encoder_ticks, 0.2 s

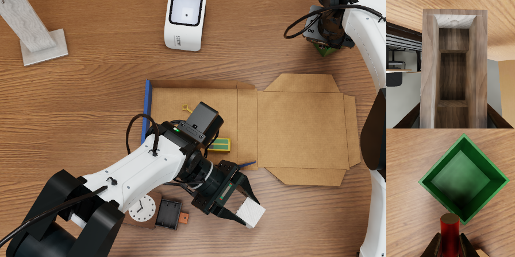R joints 6 133 116 -57 8 23, 518 -224 89, 28 -11 -95, -32 -95 2, 13. L joints -36 99 53 -42 60 -88, 143 -32 111, -49 -72 -49, 81 -59 4, 40. Camera 35 39 905, 32 3 -95, -1 -100 -4
2114,3556,3369,1397,2137,2306,13,1636,3174,2648,1575,2729,1044,40

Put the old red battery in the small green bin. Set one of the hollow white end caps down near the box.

2071,3642,3504,1383,2123,2253,7,1636,3228,2617,1645,2761,1029,33
